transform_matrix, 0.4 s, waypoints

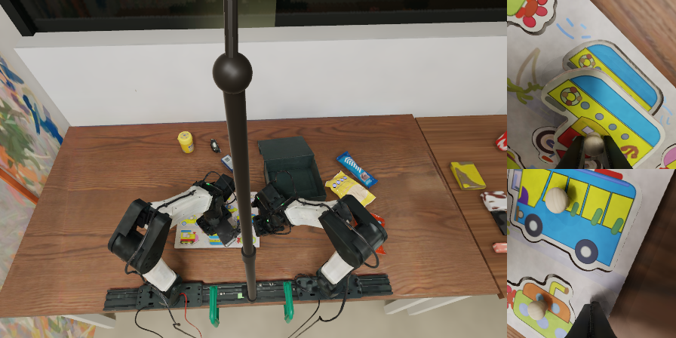R 206 -37 20, 10 42 -90, 29 -88 -38, 0. L 208 105 46, 0 -1 -100, -64 77 -1, 12. Camera -199 1 997, 56 -3 -82, -5 -100 0
right matrix: 0.952 0.290 0.096 0.206 0.226 -0.880 0.417 -0.037 0.205 -0.376 -0.904 0.020; gripper: 0.000
left matrix: -0.770 -0.638 0.005 0.208 -0.638 0.770 -0.013 0.105 0.005 -0.013 -1.000 0.046; gripper: 0.012

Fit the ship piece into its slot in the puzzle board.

right matrix: 0.955 0.286 0.079 0.200 0.234 -0.890 0.392 -0.044 0.183 -0.356 -0.917 0.014
left matrix: -0.771 -0.637 -0.005 0.202 -0.637 0.771 -0.010 0.108 0.010 -0.005 -1.000 0.040; gripper: 0.000
